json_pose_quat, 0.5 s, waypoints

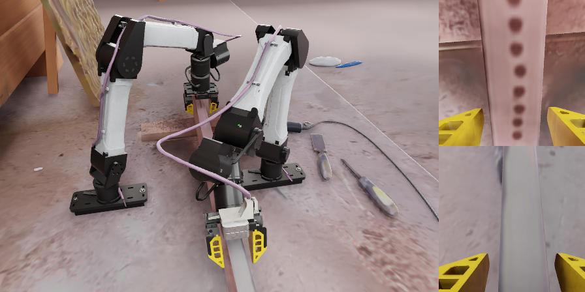R -335 -42 138, -74 2 -68, 4 100 -1, 53. L 234 -62 134, 12 1 -99, -3 -100 -1, 52. Camera -666 57 632, 80 -16 -58, -20 -98 0
{"right": {"position": [-0.335, -0.042, 0.138], "rotation": [0.401, -0.018, -0.916, -0.004], "gripper": 0.053}, "left": {"position": [0.234, -0.062, 0.134], "rotation": [0.005, -0.998, 0.017, -0.062], "gripper": 0.052}}

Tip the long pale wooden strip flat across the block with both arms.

{"right": {"gripper": 0.049}, "left": {"position": [0.234, -0.062, 0.137], "rotation": [0.003, -0.998, 0.017, -0.065], "gripper": 0.049}}
